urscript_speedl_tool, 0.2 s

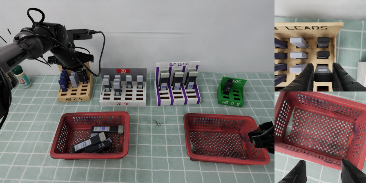R 264 357 204, -10 88 46, 97 0 22, 35. L -224 426 523, -2 88 47, 100 0 5, 17. Camera 553, -1 73 68, 100 2 0

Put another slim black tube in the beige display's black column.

speedl(in_tool([0.000, 0.000, 0.000, 0.00, 0.00, 0.00]), a=5) # right
rq_move(163) # right
speedl(in_tool([0.008, 0.006, 0.025, -0.03, 0.05, 0.00]), a=5) # left
rq_move(255) # left
